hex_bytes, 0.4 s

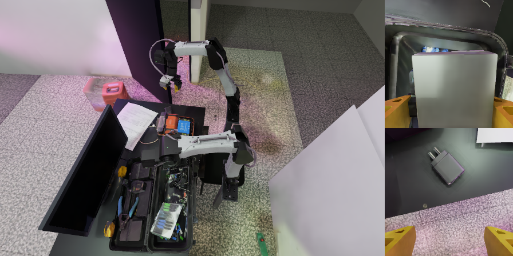R -129 860 794, -12 91 -41, -93 4 36, 59. L -72 787 302, 2 96 27, 99 -5 13, 59. Camera 985, 0 86 52, 100 0 0

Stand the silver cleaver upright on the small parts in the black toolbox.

8808A29E893681752561B7B17EC87F7CD85188DCEE
